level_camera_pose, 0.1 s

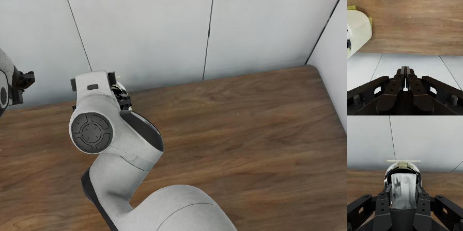R -173 804 473, -12 76 64, 98 -1 19, 37. L -396 803 507, -7 95 30, -98 0 -22, 1. Camera 1073, 0 88 47, 100 0 0
R457701368488576564598499519037 L401701377493595530402500478001

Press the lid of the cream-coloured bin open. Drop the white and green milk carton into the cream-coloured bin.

R456707373488576564598499520037 L401701377493595530402500478000
